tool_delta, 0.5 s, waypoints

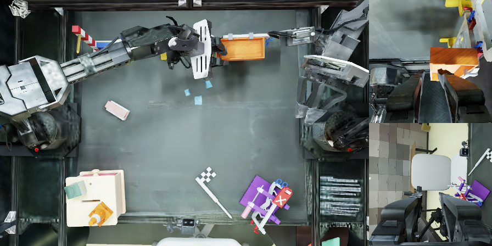R 220 479 24, -41 30 -86, -3 94 34, 26. L 99 712 203, 64 77 -1, -2 3 100, 16. Camera 853, -3 100 2, 100 3 0

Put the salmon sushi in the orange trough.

R500500500500500500500 L490485357500502502538
